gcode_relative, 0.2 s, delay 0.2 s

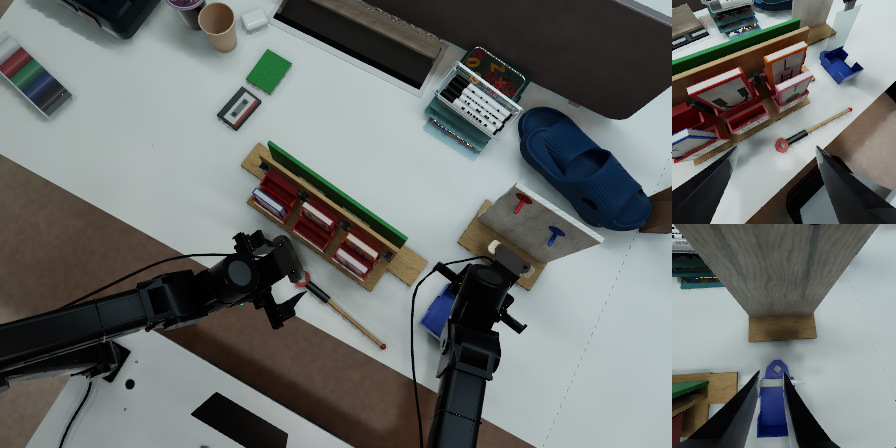R 463 -254 141, 60 -11 -79, -17 -99 1, 24. L 309 54 142, 57 -42 -71, -60 -80 0, 84. Camera 248 -73 1126, 17 10 -98, 48 -87 0

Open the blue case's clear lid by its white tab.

T1 G91 G1 X7.6 Y-1.6 Z-1.4 A0.7 B3.1 C0.1 S11.2
T2 G91 G1 X0.0 Y0.0 Z0.0 A0.0 B0.0 C0.0 S85.4
